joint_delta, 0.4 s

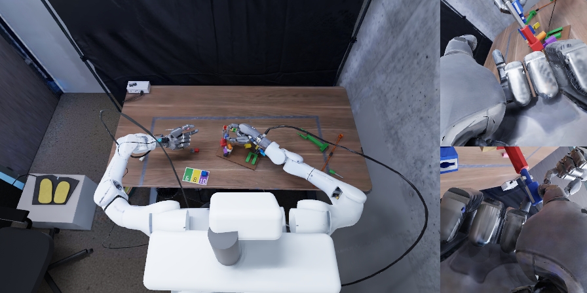R joints -33 -58 -54 -114 8 3 -10, 508 27 218, 1 86 -52, -100 -4 -8, 17, tips -48 -152 237, -46 -178 237, -25 -147 137, -3 -149 133, 15 -155 126. L joints 30 65 32 -83 -105 58 -18, 545 193 230, 11 -92 37, -3 -38 -93, 29, tips -72 147 227, -71 185 227, -35 153 129, -16 156 127, 5 164 120. Camera -160 41 1321, 48 2 -88, -1 -100 -2

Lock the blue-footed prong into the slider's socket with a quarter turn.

R369517661502467481557483t500500500i500500500 L500500500500500500500502t500500500i500500500r500500500
